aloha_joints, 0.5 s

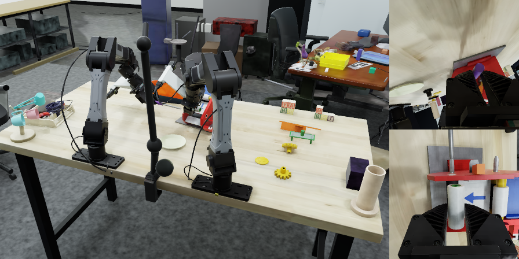R joints 39 92 62 -21 12 -50, 361 -5 103, 60 23 -76, 80 -16 58, 26. L joints 12 117 91 -62 40 -62, 415 212 77, 16 -63 -76, 93 -17 34, 14. Camera -879 -484 740, 81 31 -49, 36 -93 0
[0.201, 2.045, 1.597, -1.077, 0.705, -1.076, 0.15, 0.680, 1.607, 1.075, -0.361, 0.204, -0.873, 0.28]

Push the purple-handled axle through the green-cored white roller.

[0.175, 2.023, 1.565, -1.044, 0.703, -1.110, 0.00, 0.657, 1.662, 1.055, -0.306, 0.193, -0.892, 0.25]
